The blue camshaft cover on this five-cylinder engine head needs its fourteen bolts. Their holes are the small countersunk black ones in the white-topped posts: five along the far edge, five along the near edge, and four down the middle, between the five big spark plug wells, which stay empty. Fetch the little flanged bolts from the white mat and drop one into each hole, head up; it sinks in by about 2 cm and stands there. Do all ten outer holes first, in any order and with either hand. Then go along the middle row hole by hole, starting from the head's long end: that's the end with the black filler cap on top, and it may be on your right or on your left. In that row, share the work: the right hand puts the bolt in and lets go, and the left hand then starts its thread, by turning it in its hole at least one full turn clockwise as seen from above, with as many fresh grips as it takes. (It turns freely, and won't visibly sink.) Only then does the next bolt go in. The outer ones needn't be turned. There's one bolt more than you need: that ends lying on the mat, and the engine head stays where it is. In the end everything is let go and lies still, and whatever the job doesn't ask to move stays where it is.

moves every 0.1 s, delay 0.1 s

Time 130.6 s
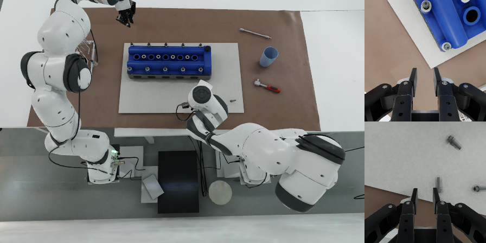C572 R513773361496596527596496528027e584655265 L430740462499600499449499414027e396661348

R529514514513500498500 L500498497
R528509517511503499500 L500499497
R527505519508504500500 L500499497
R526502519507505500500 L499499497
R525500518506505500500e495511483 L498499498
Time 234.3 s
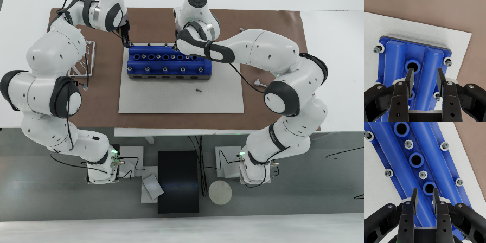C572 R493741426478597511544500590027e585652330 L430745435498600501479499598037e396650324

R552497487496497495500 L528516489499482499500
R551497488496497495500 L527518490500483499500
R551497488496497495500 L524520491500483500500
R550498488496497496500 L521521491500484500500
R548498488496497496500 L518521492500484500500
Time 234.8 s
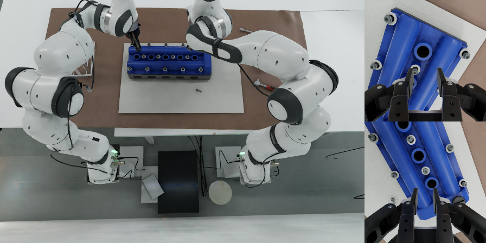C572 R512739425488599507544499590027e587650322 L441751432498600500458499591037e398650325

R548499488496497496500 L514522493500485500500
R546499488496497497500 L510521495500486500500
R539500488497497498500 L507518495499489500500
R533500489497497498500 L504515496499491500500
R527501489497497499500 L502513497500493500500
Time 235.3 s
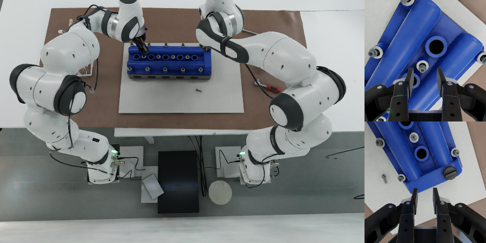C572 R530737423497600503545499589027e588648317 L446758430498600500442499582037e399651328

R523501490497496499500 L501511497500495500500
R518502492498496500500 L501509497500497500500
R515502493498496500500 L500507497
R513503494499496501500 L500506497
R513503494499496500500 L500505497
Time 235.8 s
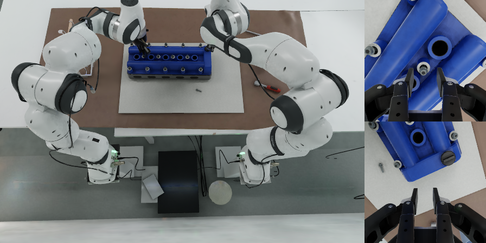C572 R536736422500600500545500589027e589648314 L446760430498600500438499579037e399652329

R513503494499496500500 L500505497
R513503494499496501500 L500505497500499500490
R513502495500496501500 L500505497500499500490
R511503495500496501500 L500505497500499500491
R509503494500496501500 L500504497
